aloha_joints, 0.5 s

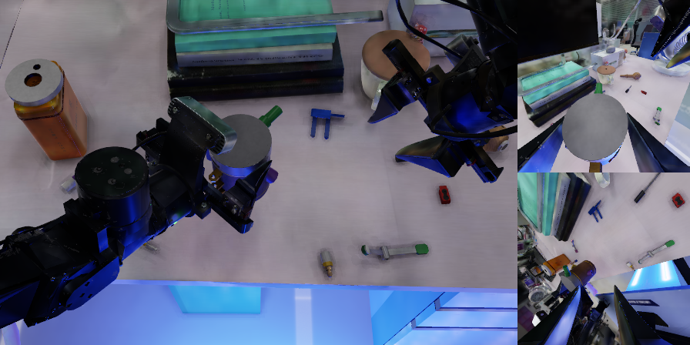R joints 20 87 88 -67 -21 62, 304 -135 215, 23 45 -86, -57 -65 -50, 47. L joints -38 80 36 30 1 3, 316 31 170, 71 -65 -27, -67 -74 0, 74. Camera 6 3 682, 48 1 -88, 0 -100 -1
[-0.661, 1.390, 0.620, 0.519, 0.012, 0.056, 0.85, 0.343, 1.510, 1.540, -1.170, -0.374, 1.080, 0.54]

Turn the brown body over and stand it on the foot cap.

[-0.613, 1.304, 0.681, 0.520, 0.124, -0.545, 0.38, 0.370, 0.909, 0.611, 0.073, -0.332, 1.125, 0.75]
